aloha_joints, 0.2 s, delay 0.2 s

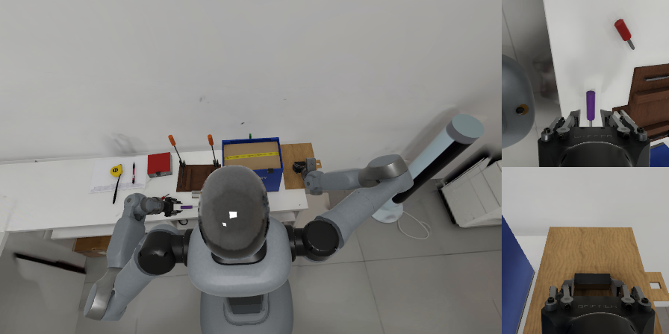R joints -158 -36 67 100 110 17 29, 542 -320 65, 72 3 -70, 3 -100 -1, 56. L joints 99 -50 -47 -112 -152 3 -67, 326 308 47, 30 -35 -89, 95 0 32, 33. Camera -182 -24 1323, 49 -2 -87, -4 -100 0
[1.728, -0.875, -0.814, -1.953, -2.654, 0.054, -1.169, 0.32, -2.756, -0.635, 1.165, 1.738, 1.914, 0.299, 0.507, 0.55]

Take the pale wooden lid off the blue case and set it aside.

[1.720, -0.895, -0.822, -1.953, -2.644, 0.062, -1.183, 0.33, -2.792, -0.753, 1.125, 1.674, 1.991, 0.375, 0.512, 0.15]
